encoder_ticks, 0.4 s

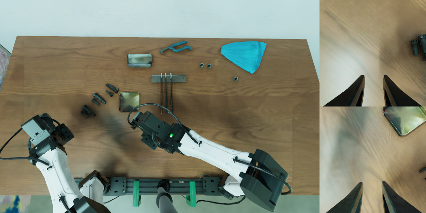R joints 58 92 59 -29 1 0, 208 71 110, 26 39 -88, 84 -55 1, 24. L joints 39 61 38 -38 1 1, 195 417 120, 37 32 -88, 65 -76 0, 25. Camera 33 34 909, 34 -2 -94, 0 -100 2
2704,3091,2716,1717,2055,2050,24,2495,2746,2477,1612,2062,2056,25

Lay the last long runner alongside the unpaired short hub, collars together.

2711,3071,2717,1706,2054,2050,24,2495,2746,2477,1612,2062,2056,25
